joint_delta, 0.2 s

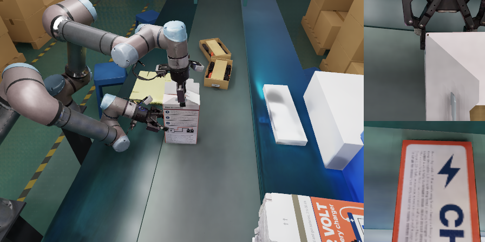R joints 131 -42 95 -203 -121 18, 608 210 113, 90 8 -43, -9 100 0, 69. L joints 68 -66 67 -95 -87 -27, 689 180 304, 11 1 -99, -10 100 0, 87. Camera 789 -594 961, -10 70 -71, 99 14 0

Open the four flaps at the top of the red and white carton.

R500500500501500501459 L508531437534500508500
